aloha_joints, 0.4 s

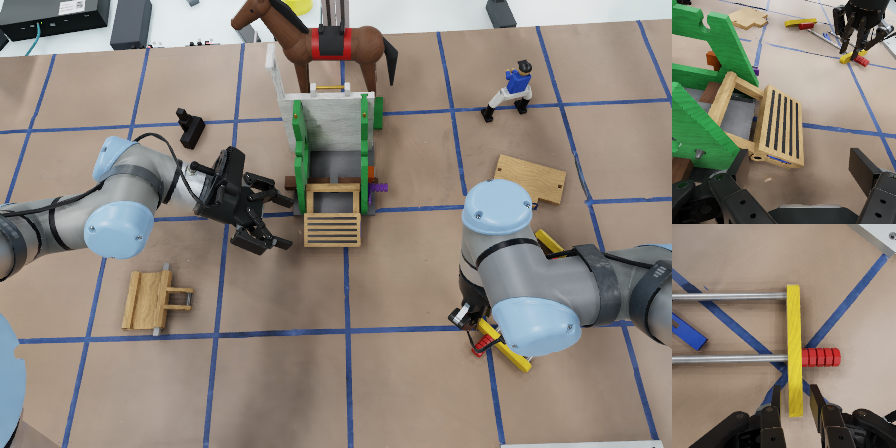R joints 97 -85 132 -125 -97 146, 326 -230 31, -22 -14 -96, -66 75 5, 28. L joints -83 -113 -117 -61 38 101, 493 91 77, -12 -81 -58, -98 0 21, 87. Camera 175 -20 791, 40 4 -91, -2 -100 -5
[-1.449, -1.975, -2.040, -1.060, 0.668, 1.759, 1.00, 1.688, -1.477, 2.309, -2.175, -1.688, 2.557, 0.32]

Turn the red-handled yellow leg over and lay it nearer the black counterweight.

[-1.449, -1.975, -2.040, -1.060, 0.668, 1.759, 1.00, 1.687, -1.465, 2.321, -2.199, -1.689, 2.555, 0.33]
